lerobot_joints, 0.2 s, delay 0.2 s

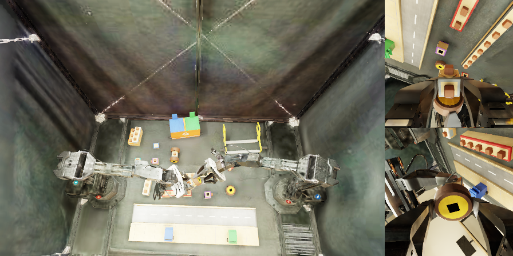R joints -20 -5 38 92 35 4, 22 -13 186, -31 84 -44, -27 -52 -81, 51. L joints 0 -4 25 1 35 153, 4 21 167, 1 -56 -83, 90 37 -23, 31. Camera -224 7 1240, 44 1 -90, 3 -100 0
{"right_j1.pos": -19.6, "right_j2.pos": -4.6, "right_j3.pos": 38.0, "right_j4.pos": 92.3, "right_j5.pos": 34.9, "right_j6.pos": 3.7, "right_grip.pos": 94, "left_j1.pos": -0.4, "left_j2.pos": -4.1, "left_j3.pos": 24.8, "left_j4.pos": 1.1, "left_j5.pos": 34.5, "left_j6.pos": 152.6, "left_grip.pos": 56}

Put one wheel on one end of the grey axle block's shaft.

{"right_j1.pos": -20.8, "right_j2.pos": -2.6, "right_j3.pos": 33.0, "right_j4.pos": 82.1, "right_j5.pos": 38.9, "right_j6.pos": 12.8, "right_grip.pos": 19, "left_j1.pos": -0.2, "left_j2.pos": -4.2, "left_j3.pos": 24.7, "left_j4.pos": 1.1, "left_j5.pos": 34.2, "left_j6.pos": 152.9, "left_grip.pos": 0}
